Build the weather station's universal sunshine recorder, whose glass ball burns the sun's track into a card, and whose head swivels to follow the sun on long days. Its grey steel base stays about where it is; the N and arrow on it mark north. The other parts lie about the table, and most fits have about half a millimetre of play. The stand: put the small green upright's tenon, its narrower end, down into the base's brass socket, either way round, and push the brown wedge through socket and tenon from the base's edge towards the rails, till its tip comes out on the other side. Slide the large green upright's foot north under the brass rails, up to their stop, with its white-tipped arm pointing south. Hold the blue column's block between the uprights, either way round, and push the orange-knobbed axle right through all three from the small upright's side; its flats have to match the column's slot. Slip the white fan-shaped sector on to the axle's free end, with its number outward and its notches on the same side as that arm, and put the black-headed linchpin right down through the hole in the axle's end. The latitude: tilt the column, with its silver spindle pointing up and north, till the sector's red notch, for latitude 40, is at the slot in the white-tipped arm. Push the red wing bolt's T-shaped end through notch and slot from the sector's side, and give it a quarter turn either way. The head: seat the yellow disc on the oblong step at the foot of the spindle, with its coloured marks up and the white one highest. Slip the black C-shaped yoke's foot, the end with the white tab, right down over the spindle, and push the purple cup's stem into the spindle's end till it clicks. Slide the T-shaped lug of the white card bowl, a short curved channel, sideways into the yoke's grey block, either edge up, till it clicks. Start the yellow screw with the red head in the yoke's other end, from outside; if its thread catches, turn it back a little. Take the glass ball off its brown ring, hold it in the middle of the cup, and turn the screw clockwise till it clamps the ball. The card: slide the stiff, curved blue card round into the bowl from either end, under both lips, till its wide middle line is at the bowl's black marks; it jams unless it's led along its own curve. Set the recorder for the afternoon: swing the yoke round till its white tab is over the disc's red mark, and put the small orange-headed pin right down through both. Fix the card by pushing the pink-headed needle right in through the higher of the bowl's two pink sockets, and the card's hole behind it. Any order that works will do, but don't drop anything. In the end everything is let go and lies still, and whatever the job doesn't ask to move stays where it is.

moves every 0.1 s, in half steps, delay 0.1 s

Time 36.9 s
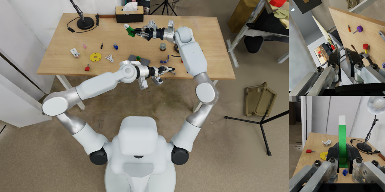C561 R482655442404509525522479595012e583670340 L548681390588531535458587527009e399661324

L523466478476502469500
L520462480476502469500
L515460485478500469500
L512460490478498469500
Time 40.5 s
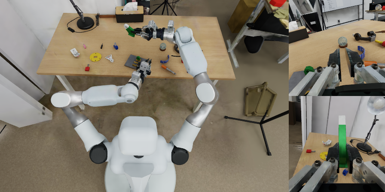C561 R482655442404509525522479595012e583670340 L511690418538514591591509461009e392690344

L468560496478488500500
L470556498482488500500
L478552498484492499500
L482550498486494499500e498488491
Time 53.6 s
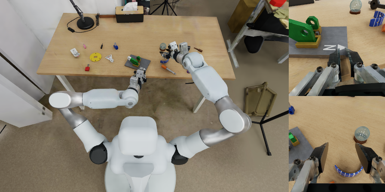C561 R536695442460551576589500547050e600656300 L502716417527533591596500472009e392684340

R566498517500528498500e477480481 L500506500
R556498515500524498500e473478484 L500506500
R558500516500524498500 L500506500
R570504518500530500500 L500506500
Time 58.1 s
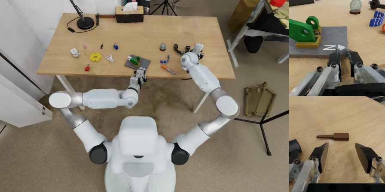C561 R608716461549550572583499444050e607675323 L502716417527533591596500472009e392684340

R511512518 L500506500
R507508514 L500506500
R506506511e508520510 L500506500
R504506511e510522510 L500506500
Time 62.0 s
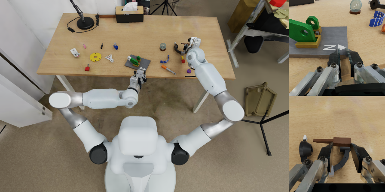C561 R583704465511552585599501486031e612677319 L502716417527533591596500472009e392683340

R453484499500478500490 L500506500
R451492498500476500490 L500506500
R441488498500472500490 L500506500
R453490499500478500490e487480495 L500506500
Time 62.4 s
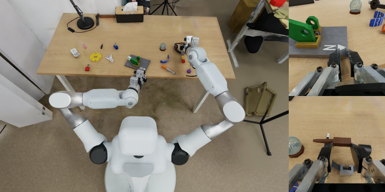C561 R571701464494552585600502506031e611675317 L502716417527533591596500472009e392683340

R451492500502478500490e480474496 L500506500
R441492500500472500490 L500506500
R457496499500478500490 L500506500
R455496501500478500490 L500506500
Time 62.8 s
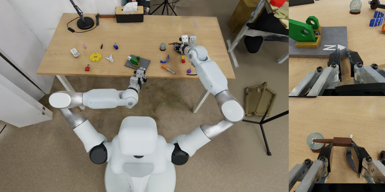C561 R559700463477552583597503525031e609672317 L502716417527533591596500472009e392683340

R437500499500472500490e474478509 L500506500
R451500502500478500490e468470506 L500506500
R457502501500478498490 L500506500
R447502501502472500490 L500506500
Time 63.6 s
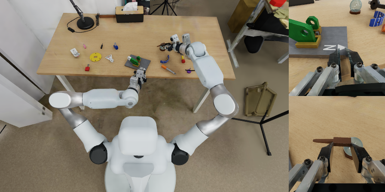C561 R535701462447551568581505559031e601668323 L502716417527533591596500472009e392683340

R460514504500480500490 L500506500
R442514503500472500490 L500506500
R449514502500476500490e462500535 L500506500
R450514504502478500490e460500537 L500506500
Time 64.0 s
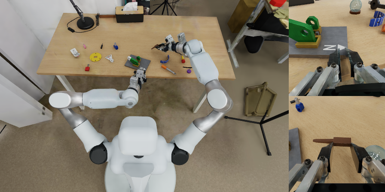C561 R524704461435551557568506573031e595669330 L502716417527533591596500472009e392683340

R444518503502474500490 L500506500
R451522502500478500490 L500506500
R450522504500478500490 L500506500
R447520501502474500490 L500506500
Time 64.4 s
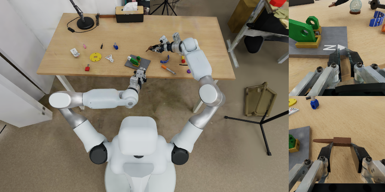C561 R514707460426550545555506583031e588671338 L502716417527533591596500472009e392683340

R448524504500476500490 L500506500
R463522501500484500490 L500506500
R474516497502490500490 L500506500
R477516491502492500490 L500506500
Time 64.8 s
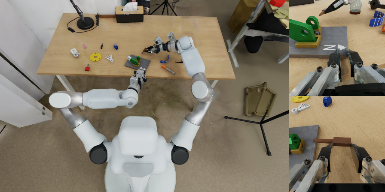C561 R505712459420550533542507591031e582675345 L502716417527533591596500472009e392683340

R477516491500492500490 L500506500
R482516490 L500506500
R489514492 L500506500
R494512491 L500506500
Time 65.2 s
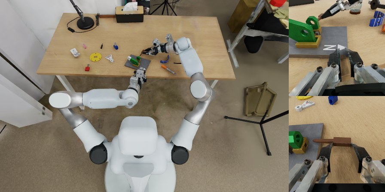C561 R501715457419550530538507592031e581676346 L502716417527533591596500472009e392683340

R494508491 L500506500
R494508491 L500506500
R493506493 L500506500
R496502497 L500506500
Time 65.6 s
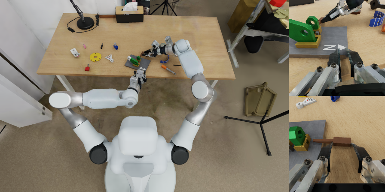C561 R500717455419550530538507592031e583676345 L502716417527533591596500472009e392683340

L500506500
L500506500
L500506500
L500506500
L500506500
L500506500
L500506500
L500506500
L500506500
L500506500
L500506500
L500506500
R500500500502498498490 L500506500
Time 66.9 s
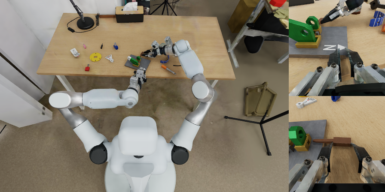C561 R500717455419550530538507592031e583676345 L502716417527533591596500472009e392683340

R500500498 L500506500
R499502496501496496490 L500506500
R497504495503494496490 L500506500
R496502497 L500506500
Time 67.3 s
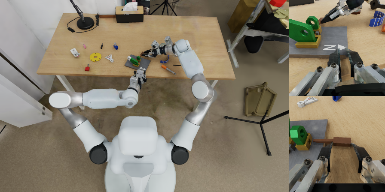C561 R500716455419550529536505593031e583675345 L502716417527533591596500472009e392683340

R499504496501498496490 L500506500
R498504489 L500506500
R495502485 L500506500
R497504487 L500506500
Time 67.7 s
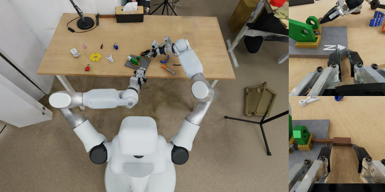C561 R499716454419551529535503593031e582675344 L502716417527533591596500472009e392683340

R498504489 L500506500
R496504491 L500506500
R496504491 L500506500
R496504491 L500506500
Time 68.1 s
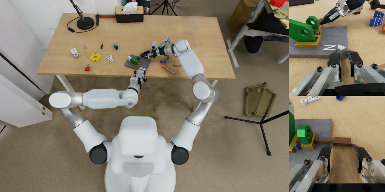C561 R499716452420552529536503593031e583674343 L502716417527533591596500472009e392683340

R497502493 L500506500
R497502495 L500506500
R496502497 L500506500
L500506500
L500506500
L500506500
L500506500
L500506500
L500506500
L500506500
L500506500
L500506500
R496500491 L500506500
R493500484 L500506500
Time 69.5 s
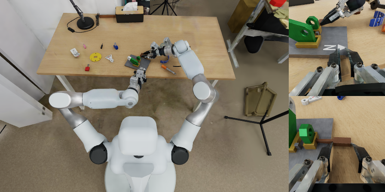C561 R499717451420552529535503593031e584673343 L502716417527533591596500472009e392683340

R493500486 L500506500
R494500489 L500506500
R495500487 L500506500
R495500487 L500506500
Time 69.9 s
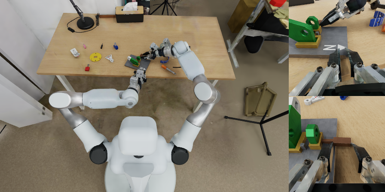C561 R498717449419552529535503594031e585672341 L502716417527533591596500472009e392683340

R495500487 L500506500
R493502486 L500506500
R493502486500498500490 L500506500
R496502491 L500506500
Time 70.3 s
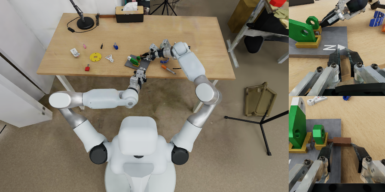C561 R497716447419552529535503594031e586671339 L502716417527533591596500472009e392683340

R497502493 L500506500
R497502495 L500506500
R497502495 L500506500
R497502495 L500506500
R497502495 L500506500
R497502495 L500506500
R497502495 L500506500
R497502495 L500506500
R497502495 L500506500
R497502495 L500506500
R497502495 L500506500
R497502495 L500506500
R495502497 L500506500
R495502497498498502490 L500506500
R495504497 L500506500
R495506497 L500506500
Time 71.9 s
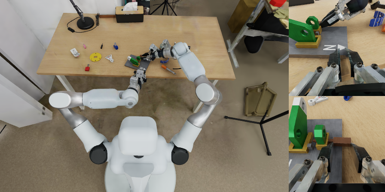C561 R497716447419551529535503594031e586671339 L502716417527533591596500472009e392683340

R497506495 L500506500
R499506494 L500506500
R499504494 L500506500
R502502492 L500506500
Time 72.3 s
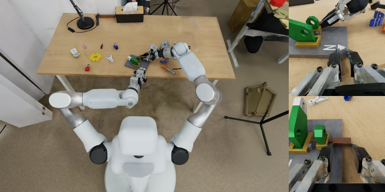C561 R497716446419551528535503594031e586671339 L502716417527533591596500472009e392683340

R499500494 L500506500
R499500494 L500506500
R497500493 L500506500
R495498495 L500506500
R495500493 L500506500
R496502491 L500506500
R496502491 L500506500
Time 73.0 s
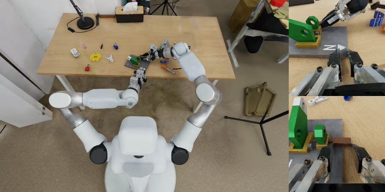C561 R497716446419551529535503594031e586671339 L502716417527533591596500472009e392683340

R496502491 L500506500
R496502491 L500506500
R496502491 L500506500
R496502491 L500506500
R496502491 L500506500
R496502491 L500506500
R496502491 L500506500
R496502491 L500506500
R496502491 L500506500
R496502491 L500506500
R496502491 L500506500
R496502491 L500506500
R499502496500498500514 L498490498
R500500500500500500500 L498472498
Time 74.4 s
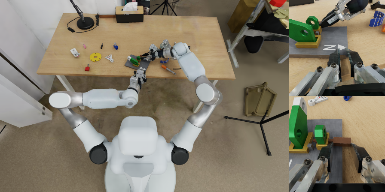C561 R496716446419551529535503594032e586671339 L502716417527533590596500472009e392683339

L490462488502500498500
R502498500500500500494 L482450480507500497500
R520488494500500500493 L459456500511506496500
R539478490498502498495 L444466525513512495500
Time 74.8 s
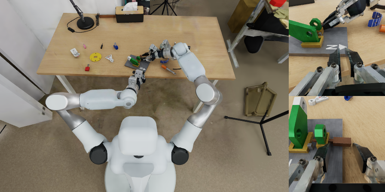C561 R497716446419551528535503594038e587671339 L500712414528533590595500470009e389683336

R538478493 L450484527507506495500e444528456
R549480490499508494500 L461488521507504497540e462520464
R565486481495512487500 L463478521511506498540
R560480488498512489500 L461482521509502498540
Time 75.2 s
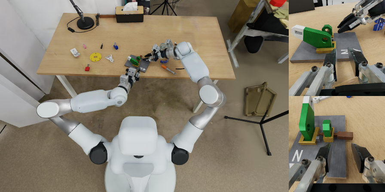C561 R503714441421555528536504593036e589668334 L491710418535528589593500464029e378689328

R557482483497512487500 L482486511504500499521
R568492475491514482500 L495486505502500498510
R570480476493514482500 L497484505
R570482476495516483500 L495482505
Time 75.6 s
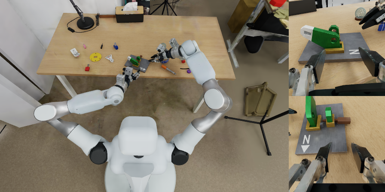C561 R514711436430565531543504590036e591662326 L488711419536528589593500463059e375691325

R573484472494516480500 L494482507
R571484474494516480500e474454448 L496482507
R568486477495516483500e463452452 L497486505
R566490479495514483500 L498490502
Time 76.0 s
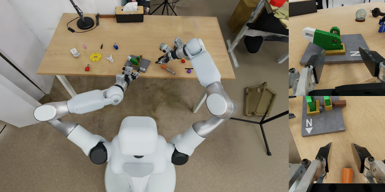C561 R526708429442574533552503585036e589655316 L488710420535527590593500463059e374692325

R559492481495512485500 L500494500
R546492487497510487500e466472475
R530492494497508493500e459472479
R527506499499506496500
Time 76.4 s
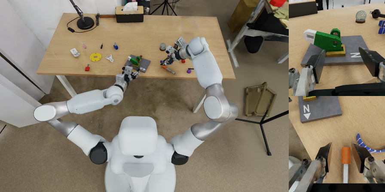C561 R534707424451581533557502582036e583650310 L488709420535526590593500463059e374691325

R524514503501504496500
R520514502e475488491
R518510504502504498500e467484491
R520512502501506496500
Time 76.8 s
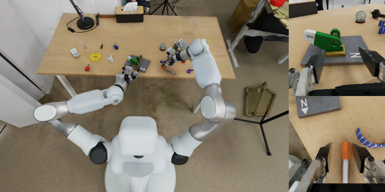C561 R536710424452581533558501582036e579647309 L488709420535526590593500463059e374691325

R518512504501504496500
R516510503
R515506505e482492498
R513502505e482492498
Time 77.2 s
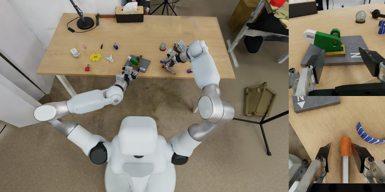C561 R537713423453582533559501581036e577646308 L488709420535526590593500463059e374691325

R513498505
R511494506
R509494506
R509494506
R507496506
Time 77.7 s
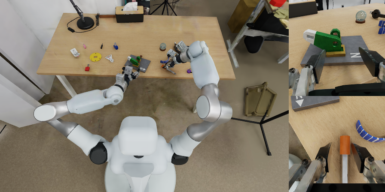C561 R538714423454582533559501581036e574645308 L488709420535526590593500463059e374691325

R505496505
R504498503
hold
hold
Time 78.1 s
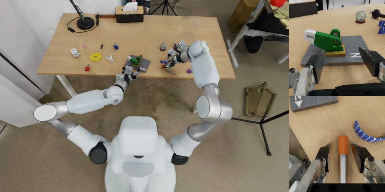C561 R538713424454582534559500581036e574645308 L488709420535526590593500463059e374691325

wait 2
R497510505498502498500
R494518509
R488520508
R489516506500502500500
R487514503
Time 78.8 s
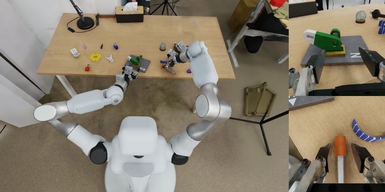C561 R538716426456583534561500579036e574645309 L488709420535526590593500463059e374691325

R487514502e482498507
R487512503e482498509
R491516502
R493512503
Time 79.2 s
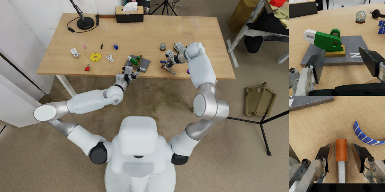C561 R536718426456583535561499579036e572645310 L488709420535526590593500463059e374691325

R494508501498500500474
R496502499498498500474
R496500499500498500482
R498500502500500500490
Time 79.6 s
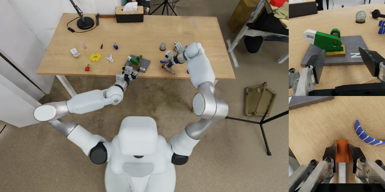C561 R536719427456583534561500579020e571645311 L488709420535526590593500463059e374691325

R496500499500500500490
R496500499500500500490
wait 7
R500474500
R498448502502498502490
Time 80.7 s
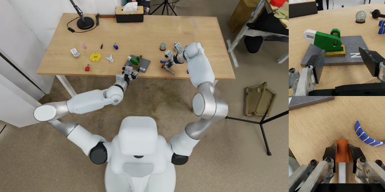C561 R536719426456583534561500579020e571645311 L488709420535526590593500463059e374691325

R492426511506498511490
R487424516508498520490
R491442514508498520490
R489444516508496522490
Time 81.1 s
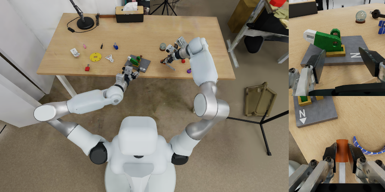C561 R533706428448578536560503580020e573646311 L488709420535526590593500463059e374691325

R483436515509496528490
R489446514508498522490
R489448516507500524490 L511486504506498493463
R478438518510498531490 L523472509511496486463
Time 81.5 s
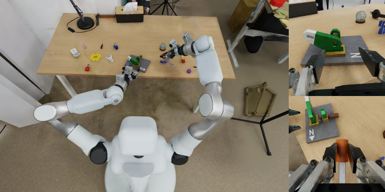C561 R530695430435566538557509582020e579648311 L488708420535525590593499464054e375691325

R491456514508500522490 L522484504506498489473
R489458514506502522490 L527476506509498484491
R480444518508502530490e518510504 L538458512515494475500
R481440521509502537490e524512501 L551456512516494473500
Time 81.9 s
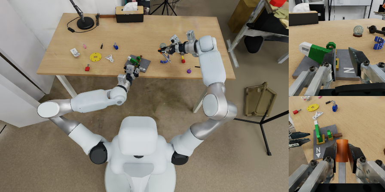C561 R525684433424550542555515582020e583650312 L493701422535512593594491466023e379690330

R482446519509504537490 L550454514516494473500
R480452518507506536490 L548452516516492473500
R476456516507506536490 L545452517516492473500
R476462518507506534490 L545450517518492471500
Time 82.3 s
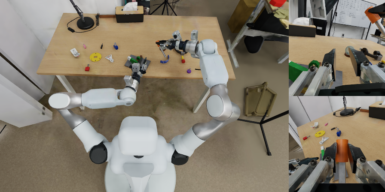C561 R521671438416526547553523582020e589653312 L504690424531493595592476469023e391688341

R478466518505506536490e552536506 L545450519518492471500
R483476513503506527490e553540509 L542462517513494476500
R489484504502502519490 L527472516510494482500
R487486502503502513490 L518476512509494486500e540526533
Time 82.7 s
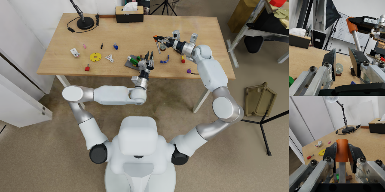C561 R517665441415506552551531580020e597659313 L513680427524477594587462469023e405687351

R495492505500502510490 L516482511506496489500e530536533
R500498502499500506490e531530508 L508496510501498494500
R504500503e535534507 L507492507501498494500
R504496501 L507490506504498493500e516532520
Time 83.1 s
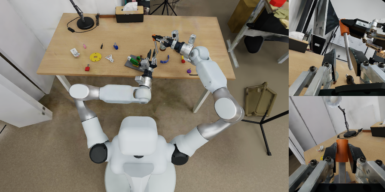C561 R516664442415501553550533580020e600661314 L516677428520471594585458469023e411691355

L509490504503498495500e518542524
L506498509501498494500
R506500501e518518504 L509490506503498495500
R504500501e522522504 L507492506503498495500
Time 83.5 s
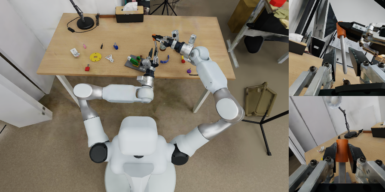C561 R516663442415501553550534580020e602664314 L518674428517468593584455469023e414697359

R502496500 L505496505e514544519
L501500504e507544516
L497510505
hold
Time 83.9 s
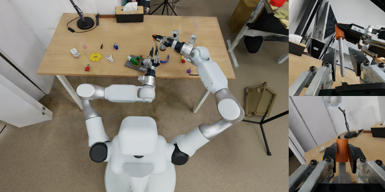C561 R516663442415501553550534580020e604666315 L519673429516466593583454468023e416701361

hold
hold
hold
hold
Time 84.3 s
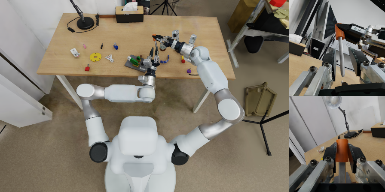C561 R516663442415501553550534580020e604666315 L519673429516466593583454468023e416701361

hold
L499492516
L499486526
L497486526
L500490522e508526510
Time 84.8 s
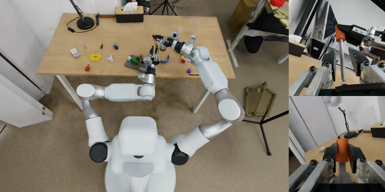C561 R516663442415501553550534580020e605666315 L519672432516466593583454469023e416702361

L502492521e510532510
L502496519
L503494515
L504496509
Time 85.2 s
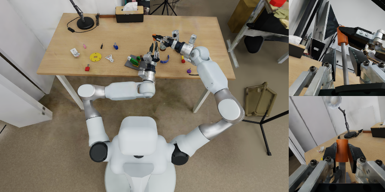C561 R516663442415501553550534580020e605666315 L518670436516466593583454469023e417706362

L504496509
L506496511e511516506
L503494513e511518506
L502500509500498500477
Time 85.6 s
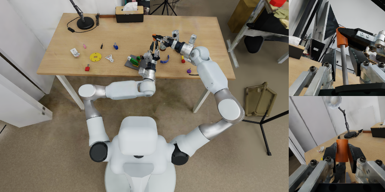C561 R516663442415501553550534580020e605666315 L519669438516466593583454469023e418707363

L502498502500498500477
L502498498500500500487
L500500502500500500493
L500500502500500500493
